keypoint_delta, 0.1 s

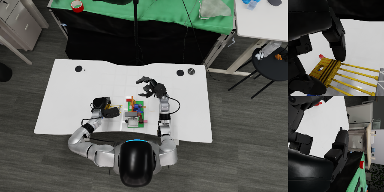R -34 834 364, -98 3 -21, -21 -19 96, 60, tips 1 49 136, -2 120 131, -42 45 65. L -240 1007 303, 9 100 2, -15 3 -99, 47, tips 11 -56 128, 10 -112 134, -36 -43 61. Camera 1091, 0 93 36, 100 0 0

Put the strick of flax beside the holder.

R500500500501501494498499506t500501500i500500500m500500500 L501518498464499549450503455i500500500m500500500
